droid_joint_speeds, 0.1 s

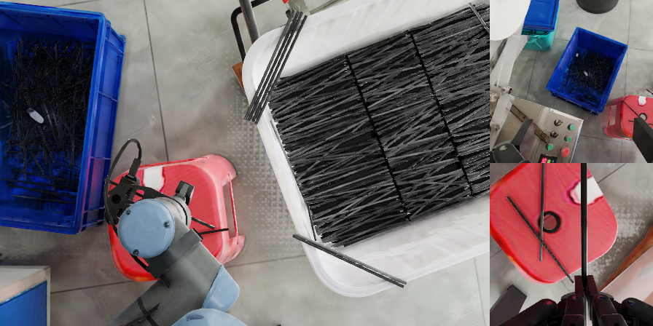R joints -68 -131 -133 -7 90 -24, 438 -186 530, -1 0 -100, 72 -70 0, 5. L joints -46 -54 -110 -83 70 41, 381 273 1125, 50 0 -87, -3 -100 -1, 88. Camera 460 -351 1596, 2 2 -100, -34 -94 -2

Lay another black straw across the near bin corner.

[-0.21, 0.78, -0.45, -0.33, 0.00, -0.21, 0.94, 0.00, 0.00, 0.00, 0.00, 0.00, 0.00, 0.00]
